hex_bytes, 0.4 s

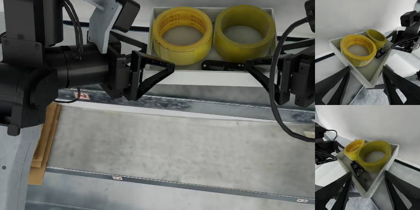R 146 422 335, -67 39 63, 74 31 59, 72. L -27 427 347, 83 39 40, 53 -33 -78, 73. Camera 899, -4 85 52, 100 5 0

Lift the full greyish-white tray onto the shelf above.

7EE8808067897F88314587EF7B98008547EF7E5439
